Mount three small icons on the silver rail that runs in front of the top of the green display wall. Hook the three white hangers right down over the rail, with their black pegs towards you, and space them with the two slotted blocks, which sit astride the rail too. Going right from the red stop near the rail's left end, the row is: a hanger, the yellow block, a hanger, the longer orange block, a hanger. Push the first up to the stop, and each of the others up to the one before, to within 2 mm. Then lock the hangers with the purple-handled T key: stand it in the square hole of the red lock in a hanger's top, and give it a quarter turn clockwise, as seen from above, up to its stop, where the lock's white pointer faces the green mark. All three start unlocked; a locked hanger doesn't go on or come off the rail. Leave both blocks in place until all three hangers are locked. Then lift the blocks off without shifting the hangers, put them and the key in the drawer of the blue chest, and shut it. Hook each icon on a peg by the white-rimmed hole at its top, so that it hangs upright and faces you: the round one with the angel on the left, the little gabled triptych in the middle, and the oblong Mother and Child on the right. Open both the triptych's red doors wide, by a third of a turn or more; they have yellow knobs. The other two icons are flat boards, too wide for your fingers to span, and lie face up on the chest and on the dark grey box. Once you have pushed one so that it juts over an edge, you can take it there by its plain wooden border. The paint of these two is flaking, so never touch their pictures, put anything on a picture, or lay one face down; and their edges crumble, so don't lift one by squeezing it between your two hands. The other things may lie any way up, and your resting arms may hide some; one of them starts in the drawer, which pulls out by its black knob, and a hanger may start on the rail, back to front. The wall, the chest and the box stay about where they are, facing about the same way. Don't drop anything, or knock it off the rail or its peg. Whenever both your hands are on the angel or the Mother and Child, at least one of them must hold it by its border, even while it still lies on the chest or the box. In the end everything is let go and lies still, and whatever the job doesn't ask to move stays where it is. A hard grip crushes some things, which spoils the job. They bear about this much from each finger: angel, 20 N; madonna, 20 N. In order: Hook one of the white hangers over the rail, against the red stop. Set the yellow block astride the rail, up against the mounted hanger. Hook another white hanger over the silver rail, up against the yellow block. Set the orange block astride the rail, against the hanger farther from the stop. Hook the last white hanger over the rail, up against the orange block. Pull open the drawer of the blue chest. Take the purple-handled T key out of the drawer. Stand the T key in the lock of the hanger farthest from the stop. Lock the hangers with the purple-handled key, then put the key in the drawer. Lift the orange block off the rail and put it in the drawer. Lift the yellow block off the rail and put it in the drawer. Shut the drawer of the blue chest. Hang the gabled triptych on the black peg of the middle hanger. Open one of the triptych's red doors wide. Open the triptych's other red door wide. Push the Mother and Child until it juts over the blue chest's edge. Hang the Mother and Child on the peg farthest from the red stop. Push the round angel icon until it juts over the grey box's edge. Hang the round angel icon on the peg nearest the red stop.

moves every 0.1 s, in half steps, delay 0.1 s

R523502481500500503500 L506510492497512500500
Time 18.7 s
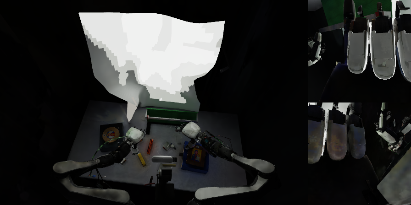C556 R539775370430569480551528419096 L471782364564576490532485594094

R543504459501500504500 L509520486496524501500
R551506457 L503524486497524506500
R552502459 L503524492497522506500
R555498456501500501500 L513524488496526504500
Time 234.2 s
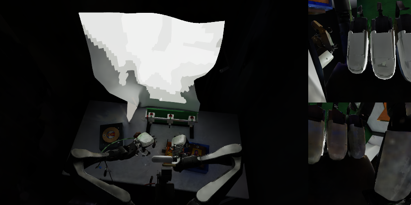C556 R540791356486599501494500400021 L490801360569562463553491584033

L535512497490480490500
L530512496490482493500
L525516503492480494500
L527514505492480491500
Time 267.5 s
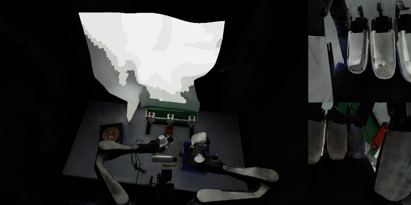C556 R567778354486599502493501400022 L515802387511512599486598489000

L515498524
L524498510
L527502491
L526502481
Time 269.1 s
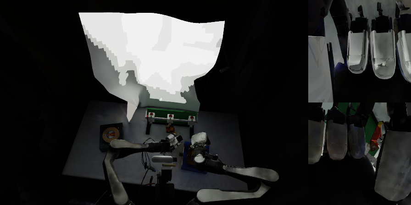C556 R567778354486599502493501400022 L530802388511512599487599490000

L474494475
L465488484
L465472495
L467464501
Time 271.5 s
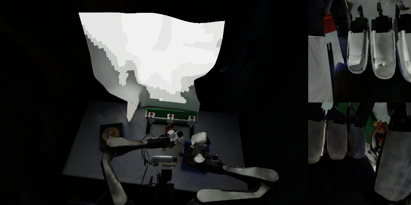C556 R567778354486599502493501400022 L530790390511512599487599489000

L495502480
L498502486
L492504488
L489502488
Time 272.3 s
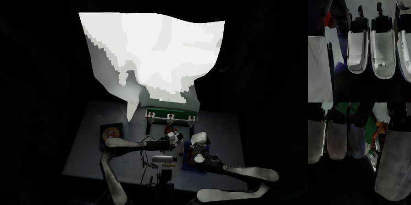C556 R567778354486599502493501400022 L529790385511512599487599490000

L496502498
L497502500
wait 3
R493498504500510508500 L474492484500496497500
R486496508501518516500 L450484470500496492500
R483492514502518517500 L443482466500498492500
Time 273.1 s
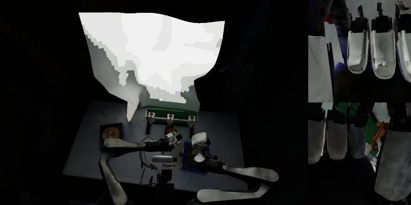C556 R567778354483598502488500401022 L527789383510511599489599490000

R481492512502518517500 L434480472502496493500
R480494511502522520500 L431474474503496492500
R481494512502520517500 L436476476502496493500
R481494512500518517500 L433476479502496493500
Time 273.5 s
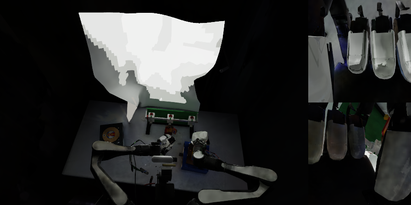C556 R564777355472596506476499403022 L517785378509510599494599490000

R478494512501520518500 L430472478502496493500
R481494512502520517500 L433474481502496493500
R483496511502518517476 L431474483502494493500
R480498511501520518476 L428474480502494493500
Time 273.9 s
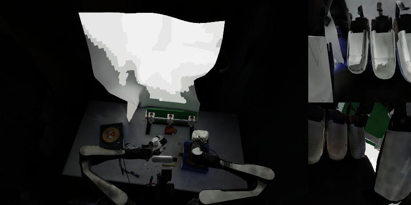C556 R560776357462592511463496407022 L505781374507509599499600491000

R481498509500518517486 L433476481502496493500
R481498509500520517500 L430476481502494493500
R480496511501522518500 L426476480502494493500
R481496509501518516500 L430478481502494493500
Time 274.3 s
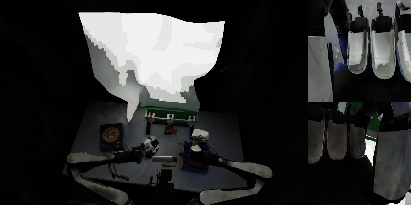C556 R556776359451585518450489414000 L493776369506508600506600492000

R477498511501520518500 L454486492500494497500
R473500509501526524500 L479494498
R471500511501528527500 L496498498
R473500512501530524500
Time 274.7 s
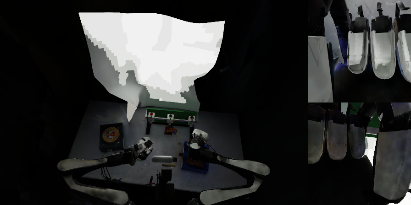C556 R551776360442576528439481423000 L484774368503508600507599492000

R473500512501530524500
R470502512501528524500 L503498500
R470504512499528525500
R473504512499528525500
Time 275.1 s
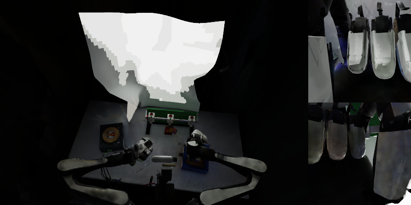C556 R545777362436564542428468438000 L485774368503508600507599492000

R473504512501528524500
R473504512501528524500
R473508509499526525500
R473510509499526525500
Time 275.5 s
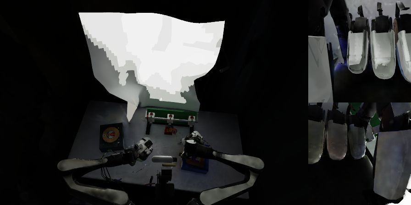C556 R539777365435551556424454454000 L485774368503508600507599492000

R474510511499528525500
R474510511499526525500
R474510511501526524500
R476510509499528525500
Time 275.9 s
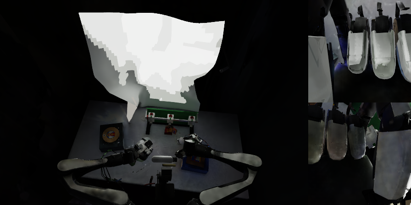C556 R534778367440539570426440469000 L485774368503508600507599492000

R476512509499526525500
R477512511499526525500
R477514511499526525500
R477514511499526525500
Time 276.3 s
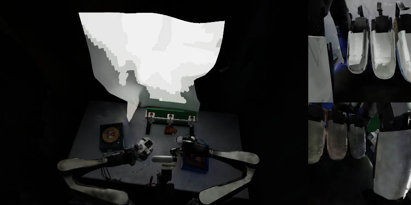C556 R530780370449527582434427484000 L485774368503508600507599492000

R478514512499526525500
R478514512499526525500
R480516514499526525500
R480516514499526525500
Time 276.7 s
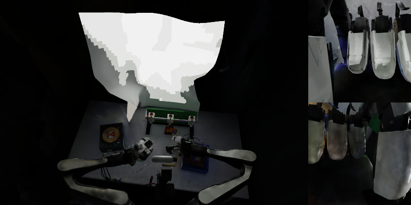C556 R527782373463519591447415496000 L485774368503508600507599492000

R483516514501526527500
R484516515501526527500
R486518514498526527500
R485518517498526527500
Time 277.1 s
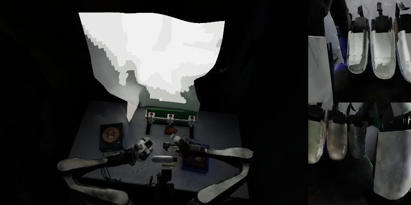C556 R524785377480512597464407504000 L485774368503508600507599492000

R488516517501524524500
R491514514501520521500
R493512513500516517500
R494510511500514514500
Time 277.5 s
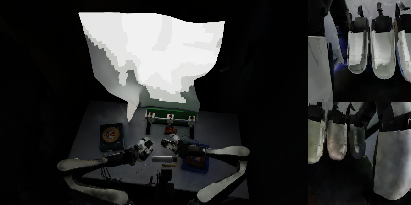C556 R523787380495510599481402509000 L485774368503508600507599492000

R495510513500514514500
R497510511500514514500
R497510511501512513500
R497506506501506507500
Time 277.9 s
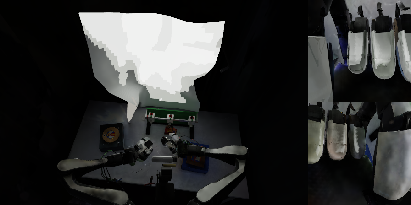C556 R523789382505510599492401510000 L485774368503508600507599492000

R497504500
hold
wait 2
R500498514
R499498528
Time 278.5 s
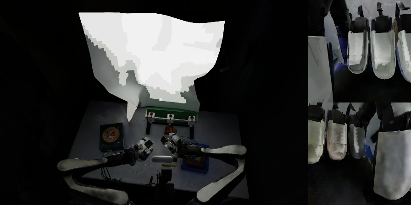C556 R522790383506510599494401510000 L485774368503508600507599492000

R502496540
R502494542
R494494528
R483496517
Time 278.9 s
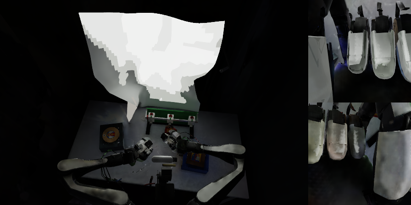C556 R523789389506510599494401510000 L485774368503508600507599492000

R475498499
R473500492
R472500488
R466500485
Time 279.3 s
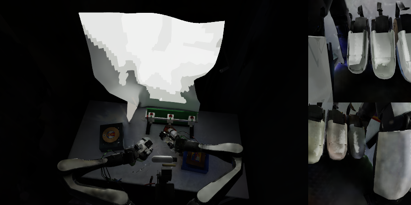C556 R521789390509510599494401510000 L485774368503508600507599492000

R461500485499494501500
R457500483498492504500
R449498487500492506500
R442498489500490506500
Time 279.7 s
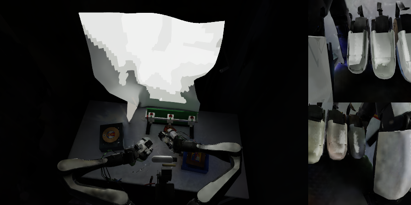C556 R520789389513510599492401511000 L485774368503508600507599492000

R437498491500488506500
R428498494500486508500
R426496498500486508500
R435492507501488507500
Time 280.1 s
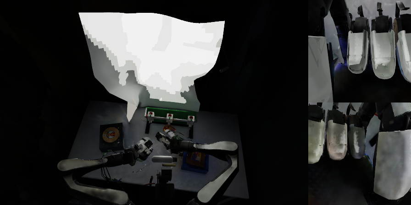C556 R514790388511511599492401512000 L485774368503508600507599492000

R476490498504496504500
R515500478
R533508471
R536510474
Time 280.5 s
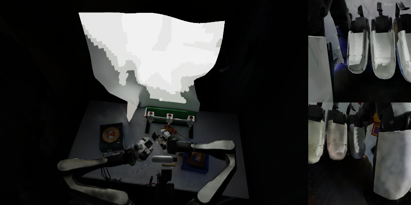C556 R510789387507509599495401509000 L485774368503508600507599492000

R538508488
R541506497
R535504508
R525500518
